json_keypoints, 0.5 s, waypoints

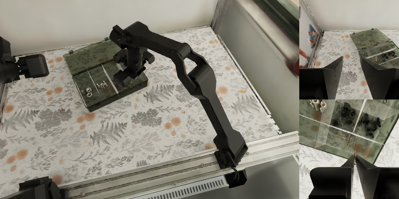R 395 -46 82, 7 5 -100, 59 -81 0, 2. L 352 300 282, 74 -1 -67, -2 -100 -1, 35. Camera -119 7 716, 52 -12 -84, -23 -97 0
{"right": {"points": [386.9, -52.1, 201.3, 388.8, -36.8, 81.8, 402.0, -54.8, 81.8]}, "left": {"points": [263.0, 300.6, 362.1, 351.6, 271.9, 281.6, 352.8, 327.2, 282.2]}}

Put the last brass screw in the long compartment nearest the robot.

{"right": {"points": [402.7, -38.8, 198.9, 408.6, -22.7, 79.7, 416.9, -40.9, 79.3]}, "left": {"points": [263.1, 300.6, 362.1, 351.6, 272.0, 281.4, 352.8, 327.1, 282.0]}}
